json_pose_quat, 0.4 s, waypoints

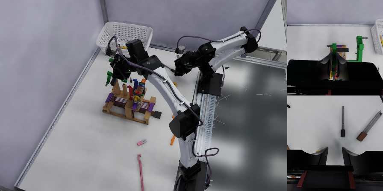R 172 -286 63, 65 -27 -71, -48 -87 -11, 45. L 437 46 326, 86 -4 -50, -4 -100 2, 12. Camera 126 621 1074, 16 -55 -82, -96 -28 -1
{"right": {"position": [0.172, -0.286, 0.063], "rotation": [0.046, 0.889, -0.251, 0.381], "gripper": 0.045}, "left": {"position": [0.437, 0.046, 0.326], "rotation": [0.016, 0.866, -0.012, 0.499], "gripper": 0.012}}

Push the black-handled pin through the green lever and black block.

{"right": {"position": [0.182, -0.313, 0.048], "rotation": [0.094, 0.885, -0.225, 0.396], "gripper": 0.046}, "left": {"position": [0.434, 0.050, 0.325], "rotation": [0.010, 0.870, -0.013, 0.493], "gripper": 0.000}}
